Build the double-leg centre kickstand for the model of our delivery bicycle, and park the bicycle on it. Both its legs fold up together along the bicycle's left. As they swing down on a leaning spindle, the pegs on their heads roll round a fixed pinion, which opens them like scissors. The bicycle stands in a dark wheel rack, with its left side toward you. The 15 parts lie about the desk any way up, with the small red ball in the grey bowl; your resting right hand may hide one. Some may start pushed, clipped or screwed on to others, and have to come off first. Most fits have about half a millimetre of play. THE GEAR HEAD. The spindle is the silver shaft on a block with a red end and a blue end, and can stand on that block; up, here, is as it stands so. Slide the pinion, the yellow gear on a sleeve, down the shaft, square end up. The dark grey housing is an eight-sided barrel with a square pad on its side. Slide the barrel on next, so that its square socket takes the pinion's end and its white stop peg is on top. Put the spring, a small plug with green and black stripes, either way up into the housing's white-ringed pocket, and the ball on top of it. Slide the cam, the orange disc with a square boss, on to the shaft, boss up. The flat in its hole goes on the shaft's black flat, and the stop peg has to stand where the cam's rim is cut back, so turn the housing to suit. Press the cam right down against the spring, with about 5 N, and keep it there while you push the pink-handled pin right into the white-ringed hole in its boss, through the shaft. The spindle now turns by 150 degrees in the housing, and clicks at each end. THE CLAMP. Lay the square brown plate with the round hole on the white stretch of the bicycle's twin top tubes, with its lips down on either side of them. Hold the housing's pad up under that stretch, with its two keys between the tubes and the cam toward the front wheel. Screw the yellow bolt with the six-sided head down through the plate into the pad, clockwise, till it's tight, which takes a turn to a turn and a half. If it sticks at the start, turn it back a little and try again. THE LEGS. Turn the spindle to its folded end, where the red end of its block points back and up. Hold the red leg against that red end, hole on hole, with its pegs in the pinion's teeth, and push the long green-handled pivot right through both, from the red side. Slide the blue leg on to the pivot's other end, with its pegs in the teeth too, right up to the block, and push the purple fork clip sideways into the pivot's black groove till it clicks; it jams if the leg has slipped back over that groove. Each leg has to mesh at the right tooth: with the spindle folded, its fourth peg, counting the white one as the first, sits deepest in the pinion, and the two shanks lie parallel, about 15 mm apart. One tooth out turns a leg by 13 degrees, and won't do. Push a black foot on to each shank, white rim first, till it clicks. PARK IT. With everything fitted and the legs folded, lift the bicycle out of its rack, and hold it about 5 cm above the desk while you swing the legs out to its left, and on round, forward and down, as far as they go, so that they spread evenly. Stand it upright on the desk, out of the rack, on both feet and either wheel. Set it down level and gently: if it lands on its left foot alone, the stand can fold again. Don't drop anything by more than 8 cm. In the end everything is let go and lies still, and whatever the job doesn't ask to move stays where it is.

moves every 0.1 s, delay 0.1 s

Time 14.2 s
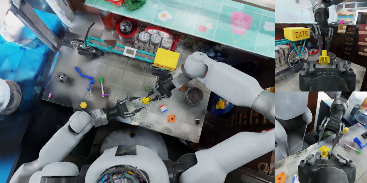C580 R510752289436570466438480576020e614658261 L506755289591522535538492408051e376751195

L506503503
L507503504
L506503503
L506502503e500501509
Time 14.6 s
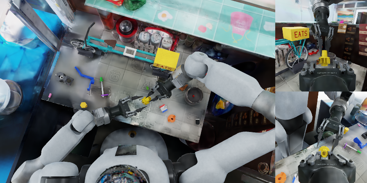C580 R510752289436570466438480576020e614658261 L508756289591522535538492408051e377752197

L506502503e498500511
L503502502500500500471
L501502501500500500471
L500501501500500500480
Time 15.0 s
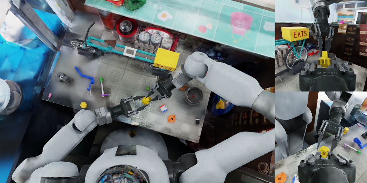C580 R510752289437570466438480576020e614658261 L510756290591522535538492408040e377752200

L500501500499500500487
L500501500499500500487
L500501500500500500487
hold
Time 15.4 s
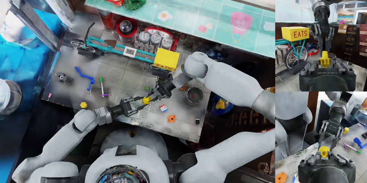C580 R510752289437570466438480576020e614658261 L510756290591522535538492408037e377752200

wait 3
R500500500500500500519
R500500500500500500519
R500500500500500500515
hold
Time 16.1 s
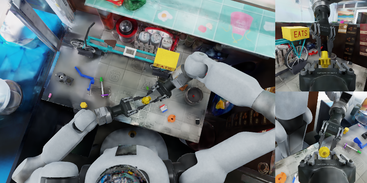C580 R510752289437570466438480576035e614658261 L510757290591522535538492408037e377752200

hold
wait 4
R505496502
R509491504
R517487511501500499500 L492495497
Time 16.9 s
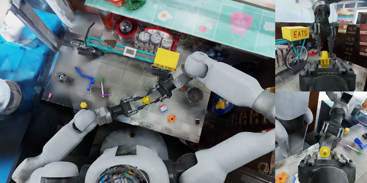C580 R511751289437569466437480575037e615658260 L510757290591522535538492408037e376752200

R523485514502500498500 L485489495
R527494515504499494500 L488487493501503502490e481481505
R529503514505498491500 L495488491501505504490e483484514
R529515511505498487500e499498500 L507495494501506505490
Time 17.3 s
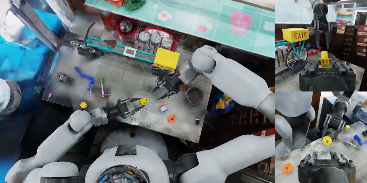C580 R520747293442574467434481573037e616657257 L506753288591523533536492407037e372748200

R529523510506497485500e497498503 L518500495501507504490
R526525507506496485500 L513501499521510508490
R526526505506496484500 L503501502542514512490e482480523
R524524504505497486500 L499502499548516515490e480476519
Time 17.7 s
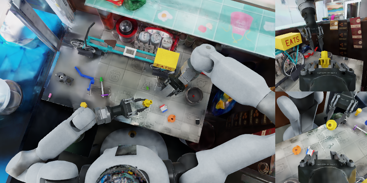C580 R531756297460587472428489568037e615655258 L511752286592526527524516404037e371747209

R522521504505497487500 L500501498548516515490
R517516503503498490500 L501499498547516514490
R511510502502498494500e498501504 L500500499547516514490
R506506501501499497500e501504501 L499500499548516514490
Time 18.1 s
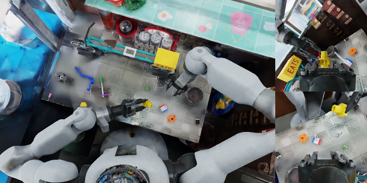C580 R539763299476594476424497564037e612652260 L512751285593528525493578438037e365739215

R502502499 L499500499548515514490
L500500499548515514490e498496500
L500500499548516514490e499498500
L500500500547515514490
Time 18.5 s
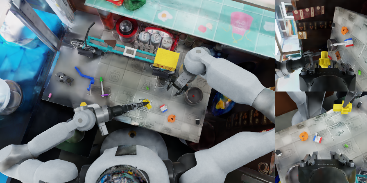C580 R539764299478595476423498564037e612653261 L512751284592529525467594509037e363736217

L499502500547515514490
L499501500547515514490
L498502501547515515490
L499501501547515514490
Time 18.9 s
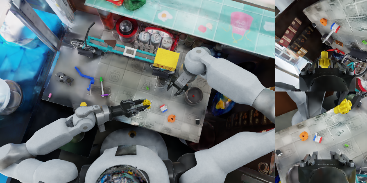C580 R540764299478595477423498564037e612653261 L512752282592531526461554574037e361733218

L499501501547515514490
L506504500527511510490
L514504499507507505490
L525504499501507504490
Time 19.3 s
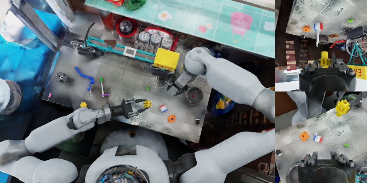C580 R540764299478595477423498564037e612653261 L514754282591533525472505596037e361732223

L531507499501509506490e529529532
L527505500501508505490e525522529
L523504502501506504490
L520506501501506504490
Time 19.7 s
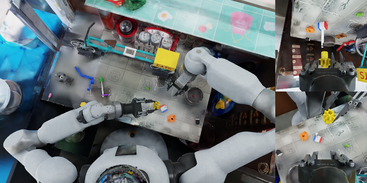C580 R540764299478595477423498564037e612653261 L525757280591539514483503599037e371741234

L518504500501506503490
L514504502501504503490
L512503502501503502490e508495522
L508502502e503491518
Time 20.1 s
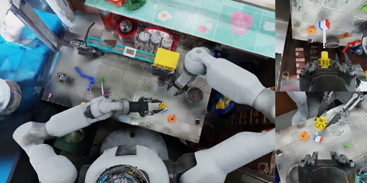C580 R540764299478595477423498564037e612653261 L531758279590543508491502600037e377744243

L505502503501501502490
L506502501500502502490
L507501501
L507502502500502501490
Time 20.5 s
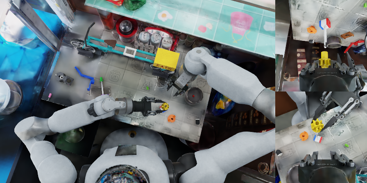C580 R540764299478595477423498564037e612653261 L534759279590544505493502600037e379742249

L507502502501502502490e504489518
L504501503e500486517
L501501503
L499501503
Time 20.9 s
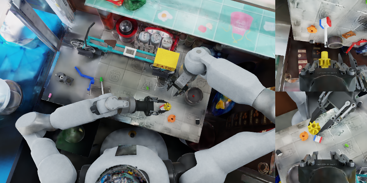C580 R540764299478595477423498564037e612653261 L537759279589546503496502600037e380740253

L498500504
L499500503
L499500503
L499500502
hold
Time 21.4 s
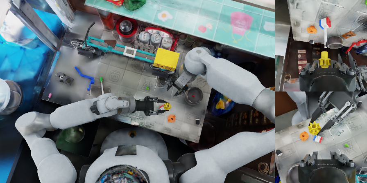C580 R540764299478595477423498564037e612653261 L536760279589546503495501600037e380739254

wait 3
L500501501500501500490
L500503502
L500506502500502499490
L500508500e497493504
L499509501e497492505
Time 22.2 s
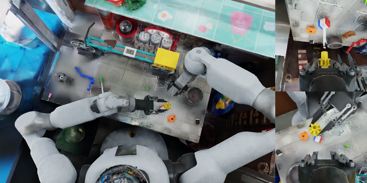C580 R540764299478595477423498564037e612653261 L537761280589545502497501600037e380738254

L499508500
L500506499
L500507500
L500507499
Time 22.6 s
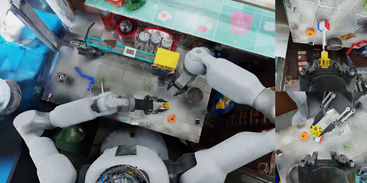C580 R540764299478595477423498564037e612653261 L536763280589545502497501600037e379737255

L500507498
L500511498
L500515499
L500518499e500500500
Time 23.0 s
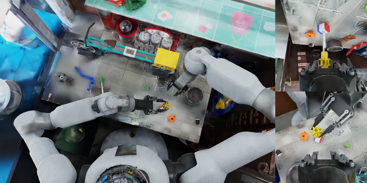C580 R540764299478595477423498564037e612653261 L536766280589545502497500600037e379737254

L500519499e500500500
L500520499
L500520499
L500520498
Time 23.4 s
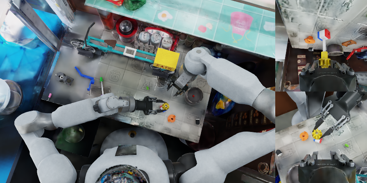C580 R540764299478595477423498564037e612653261 L536773281589545502497500600037e379738254

L501518498
L501513498
L501510498
L501509498
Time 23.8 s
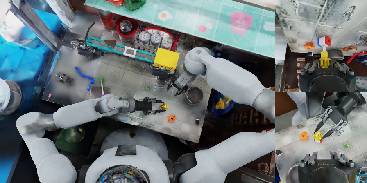C580 R540764299478595477423498564037e612653261 L536779281589545502497501600037e380739253

L501510497
L501508497
L501508497
L502507497
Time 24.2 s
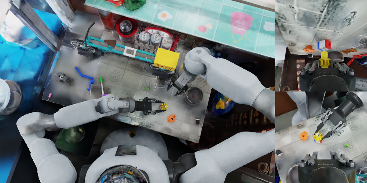C580 R540764299478595477423498564037e612653261 L536782281589545502497501600037e380740252

L502507497
L502505497
L501503497
L501501496
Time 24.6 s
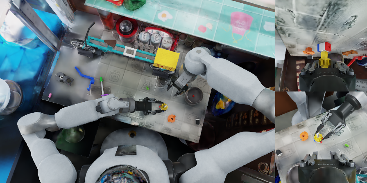C580 R540764299478595477423498564037e612653261 L536785281589545502497501600037e380740252

L501500496
L501500497
L501500497
L501500497
L501500498
hold
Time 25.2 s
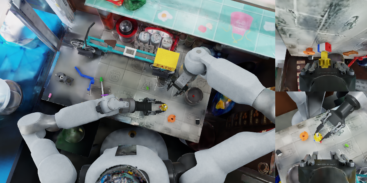C580 R540764299478595477423498564037e612653261 L536785280589545502497501600037e380741252

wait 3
L500500500501501500515
L500500500501501500515
L500500501500500500513
L500500502
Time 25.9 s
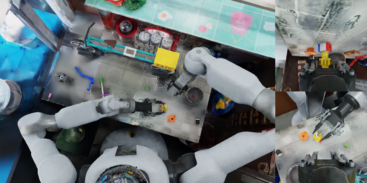C580 R540764299478595477423498564037e612653261 L536785280589545501498501600049e380741252

hold
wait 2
L494495501
L487490500
L477484502500499500500
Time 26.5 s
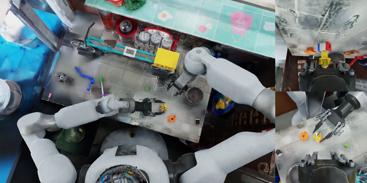C580 R540764299478595477423498564037e612653261 L535784280589545501498501600051e379739252

L472480502499498501500
L476482502
R499500498501502499500 L476483504499496500500
R498500495502503498500 L471485507498493501500
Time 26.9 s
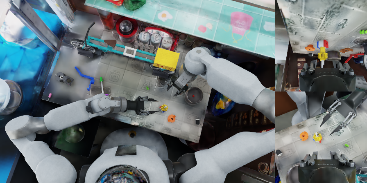C580 R540765299478595477424498565037e612653260 L525777281589546503495502600051e371733247

R498499495502502498500 L471488509498493502500
R497498491503504497500 L473489509497491502500
R495497488505506495500 L471491514496488503500
R494497485504505496500 L473492512496490503500
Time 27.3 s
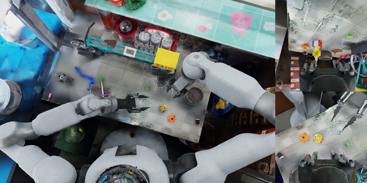C580 R539764296481597482428499569037e613652258 L513772286586549513482506598051e363726240

R494497484505506495495 L473491512496490502505
R494497483506508494495 L470491514495488503505
R493496482505506494500 L472492513496489503500
R494496482504506495500 L473491512497490502500
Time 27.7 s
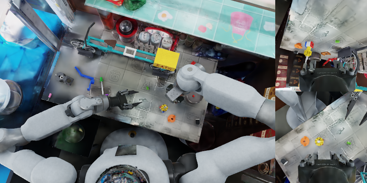C580 R537763290488599491436499577033e613649255 L502769293581553523466511593055e358719233

R493496484505506495500e498496499 L470492513496488503500
R494497486504505495500e496495501 L472493513496489503500
R494498489503503497500 L473492512496490503505
R496498492502502497500 L469492515496488503505
